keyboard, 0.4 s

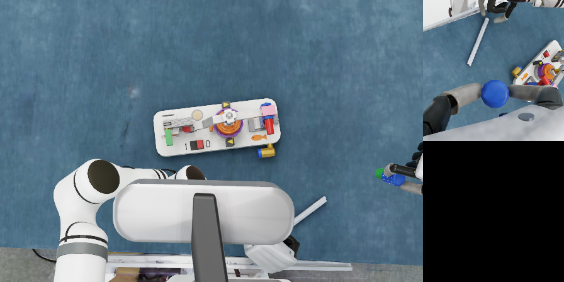R 347 832 55, -56 81 -18, -76 -42 50, 28, tips -1 94 124, -16 119 151, -14 79 81, -30 80 71, -46 83 61. L 152 1064 -74, 21 97 15, 59 0 -81, 33, tips 0 89 126, 20 119 147, 18 80 82, 34 81 71, 54 79 71. Camera 1120, 0 99 15, 100 0 0

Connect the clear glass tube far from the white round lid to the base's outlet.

R> x28 L> d8 f10 w9 x3
